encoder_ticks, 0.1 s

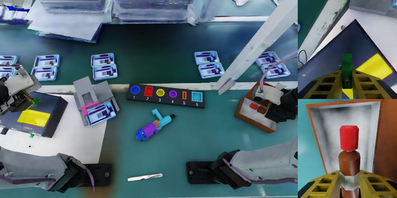R joints -47 97 65 -58 1 -103, 196 -446 69, -1 -2 -100, 83 -56 0, 24. L joints 45 95 72 -66 15 98, 237 410 114, 20 -17 -96, -79 -61 -5, 12. Camera 22 2 590, 41 -1 -91, -2 -100 0
1515,3147,2785,1391,2059,876,24,2565,3125,2865,1295,2221,3165,12

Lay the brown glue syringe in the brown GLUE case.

1515,3147,2785,1391,2059,876,8,2570,3141,2879,1268,2218,3166,0
